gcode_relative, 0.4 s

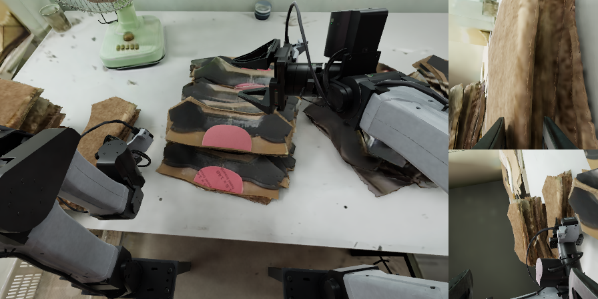R 368 -11 266, 28 93 -24, -19 -19 -96, 70. L 332 352 55, 74 62 -26, -4 -34 -94, 28. Camera 54 0 552, 47 5 -88, 6 -100 -2

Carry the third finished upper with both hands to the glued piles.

T1 G91 G1 X9.4 Y34.4 Z-11.0 A0.3 B0.6 C-0.2 S69.6
T2 G91 G1 X3.3 Y2.8 Z15.4 A-0.2 B0.0 C0.2 S0.0
